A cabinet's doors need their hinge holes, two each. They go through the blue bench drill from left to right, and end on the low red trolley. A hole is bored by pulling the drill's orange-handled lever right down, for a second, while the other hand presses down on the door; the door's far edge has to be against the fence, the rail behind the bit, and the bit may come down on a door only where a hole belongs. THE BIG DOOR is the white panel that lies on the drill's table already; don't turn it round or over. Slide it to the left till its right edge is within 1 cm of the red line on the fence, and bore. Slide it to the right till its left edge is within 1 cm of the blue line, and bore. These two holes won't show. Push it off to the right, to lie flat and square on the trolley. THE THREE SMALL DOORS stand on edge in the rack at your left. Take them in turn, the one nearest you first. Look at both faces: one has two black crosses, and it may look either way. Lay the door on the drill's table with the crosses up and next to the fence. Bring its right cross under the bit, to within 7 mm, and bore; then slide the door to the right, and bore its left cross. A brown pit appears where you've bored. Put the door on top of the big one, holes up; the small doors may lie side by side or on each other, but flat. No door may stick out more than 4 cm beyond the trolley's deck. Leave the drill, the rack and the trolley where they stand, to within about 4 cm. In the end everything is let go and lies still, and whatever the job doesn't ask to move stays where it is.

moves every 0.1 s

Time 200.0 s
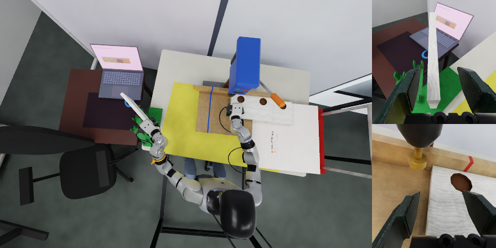C582 R575685306515549586597476497060e588667228 L446672278442546567575498566051e473674214

R500497500 L496501497
R499498500 L496500498
L497500498
L497500498
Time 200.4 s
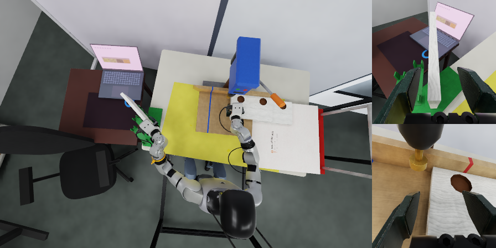C582 R575684306515548586597476497060e588666228 L445672278442546567575498566051e473674214

L497500498
L497500498
L497500498
L497500498
L497501498
L498501498
L499501499
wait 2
R501505500 L498506500498500499500
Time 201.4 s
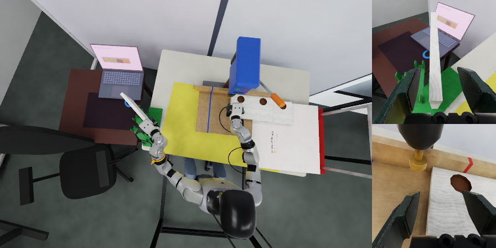C582 R575684306515548586597476497060e588667228 L445672278441546566575499567051e473673213

R503510500 L496512500496500497500
R504515500 L494521501492500494500
R506517499 L493527501490499492500
R505512500 L494529502490499492500
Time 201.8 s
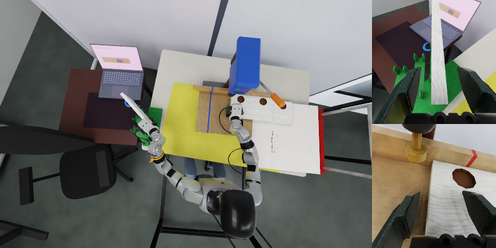C582 R575689306515549586597477497060e588669227 L443679278445556562574499567051e473672214

R504506500 L494527502491500492500
R507503500 L496517501494500495469
R511503498 L497509500496500498469
R514503498 L500503500499500500461
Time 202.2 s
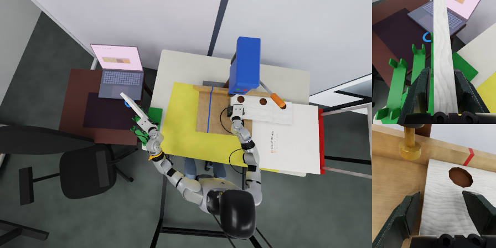C582 R578689306515548587597476496060e590669227 L442685279448563558574499567021e473671215

R515503498 L500501500500500500476
R517503497 L500500500500500500483
R522503497 L500500500500500500483
R527502496 L500499500500500500483
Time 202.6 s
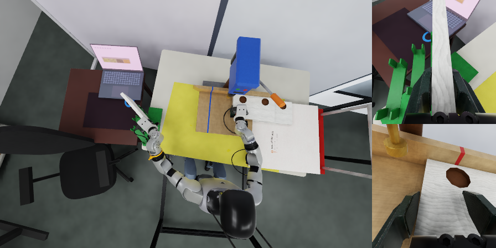C582 R583689305514547587597476498060e594670225 L442685279448563558574499567018e473671215

R528500495
R530498495499503500500 L500490500502500502490
R530497494498504500500 L500482500503500503490
R530502494498504500500 L500467501506500505490
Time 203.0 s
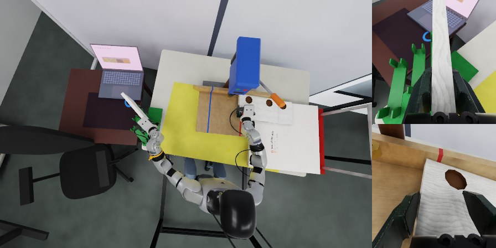C582 R592686304516547587597476495060e599669224 L443685278448564557575501566018e473670215

R531507493497505500500 L498454502510500507490
R530507494499505501500 L498445503513501510490
R531507494499505501500 L499442504515501512490
R533507494499506501500 L505453506514505515490
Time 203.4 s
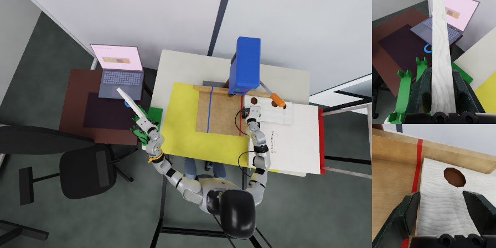C582 R601688303519548586597477492060e603669221 L443672279444553563576504565018e472668215

R533506494499506500500 L511468507512508516490
R534506493499506500500 L515477509510511519490
R536506493499506499500 L516476510511512520490
R537505493499506499500 L517474511512512520490
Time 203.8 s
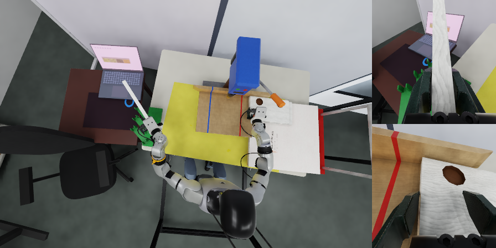C582 R610689301522548585597477488060e606668219 L448670282445538574583517553018e471670211

R537504494499506499500 L516472510513512520490
R532504494500506499500 L516471510514511520490
R528504494500505499500 L516471510514512521490
R519503495500504499500 L518472509514512521490
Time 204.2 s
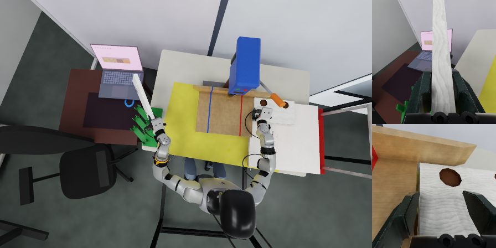C582 R618689300526548584596477483060e608668218 L454668285451522585585532541018e469672207

R513500496 L519473508514512521490
R504494495502499500500 L523476507514513520490
R501487491504496499500 L525479507513514520490
R495477487508493498500 L526481505513513519490
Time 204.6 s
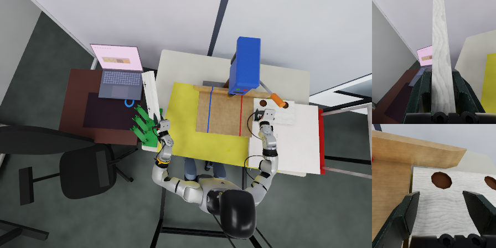C582 R620686298526544586595474484060e611668215 L462669287463508593583548529018e468672203

R490468484510490498500 L526482504513512518490
R490470486510491499500 L521481503512510514490
R489468487510491500495 L519482502511509513490
R488466488510491500495 L518483501510509513490
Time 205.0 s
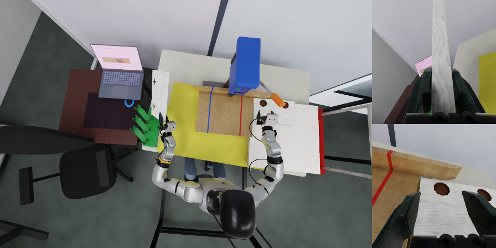C582 R616675293517533593596473492057e617667208 L469670288475499597577560520018e467673201

R489461486510491500500 L519484500510509513490
R489461487509491501488 L519484499511510513490
R490461488508492502488e506495491 L519484498511509513490
R490461488507493503493e504494494 L518484497510510513490
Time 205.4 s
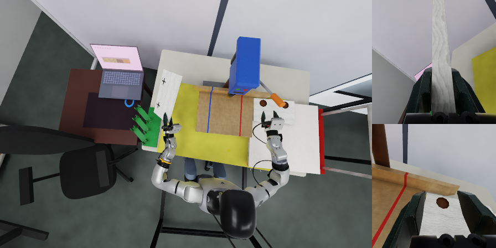C582 R612663290508523597596473499045e620664204 L475672288486494599571569514018e467673200

R496474491504496503500 L511483498509506509490
R496474492503496503485 L511484497509506509490
R494468492505495503486 L512485497509507510490
R492462490506494503493 L515486495510509512490
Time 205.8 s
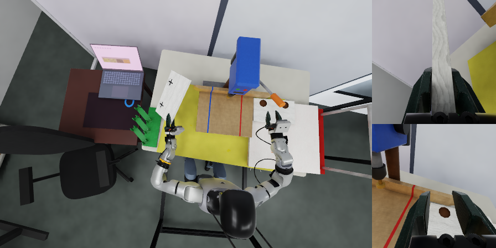C582 R608650287499516599597475505031e620661204 L480674286498492600562578508018e466672199

R496475492503496503500 L511484497509506508490
R496474494502497504489 L511485497509506508490
R496469495502497504489 L512486496509507509490
R496463495503497504494 L516487495509509511490
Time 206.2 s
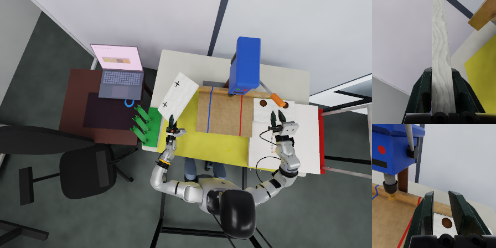C582 R604637284493509599597477509020e620656205 L485675285508490599554584504018e466671198

R500479496501498504500 L512486496508507508490
R501481499500499504500 L511487496508507508490
R500474501499499505500 L512488495508507509490
R499465502500500505500 L515489494508509510490
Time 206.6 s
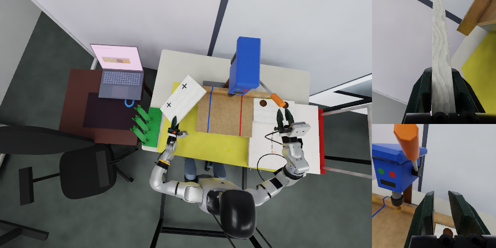C582 R602624283490504599597480511020e618650208 L490677283518490598544590501018e466669198

R502484503497501504500 L512487495508507507490
R504486506496502504500 L512487494508507507490
R503478507497502504500 L513488493508507508490
R502469508498502505500 L516490492508509510490
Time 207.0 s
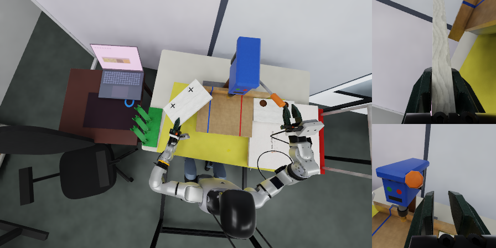C582 R599612284488502599598483512020e613642212 L494679281529492595533594498018e465668198

R507486507497503504500 L513486494508507505490
R503489510496503504500 L516487492508510507490
R495484512497502504500 L520490489508512511490
R483486515497502504500 L526493486508515514490
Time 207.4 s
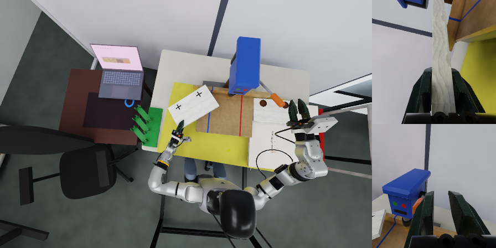C582 R596602286488502599599488512020e607634214 L500680277542496591519598496018e465665198

R480501518496503503500 L527494485508515514490
R483508516496503502500 L525501491507513512490
R488505511498502502500 L524507497506510509490
R497503506 L515504501505506505490
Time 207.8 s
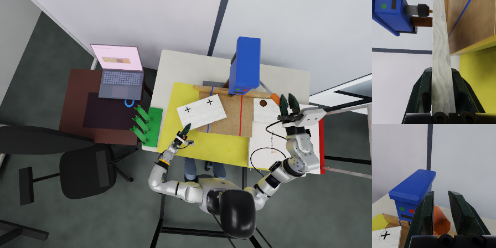C582 R588603290489505599599489511020e601631218 L510685273557502582503600496018e465666199

R501503503 L507505504504502503490
R502503502 L505504506504501501490
R501504502 L506502508505501500490
R502504502 L505498507504500499490
